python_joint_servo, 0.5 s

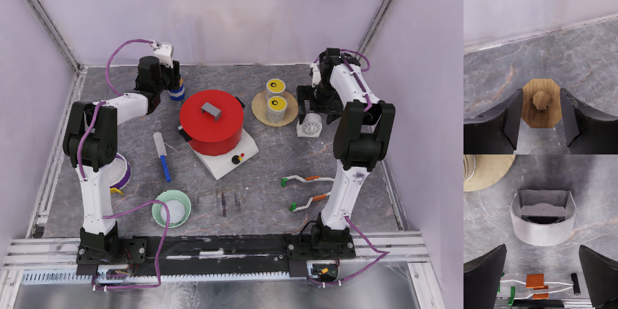R joints -5 120 101 -62 0 -2, 407 -338 96, 16 1 -99, -4 -100 -2, 87. L joints -14 126 86 21 -1 1, 601 158 114, 91 -23 -34, -25 -97 -1, 45. Camera -150 -31 903, 47 -2 -88, -2 -100 1
right.servo_j([-0.089, 2.089, 1.756, -1.090, -0.008, -0.028])
right.gripper.move(0.087)
left.servo_j([-0.236, 2.202, 1.498, 0.360, -0.010, 0.022])
left.gripper.move(0.045)

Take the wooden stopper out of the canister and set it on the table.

left.servo_j([-0.236, 2.203, 1.477, 0.376, -0.001, 0.023])
left.gripper.move(0.046)
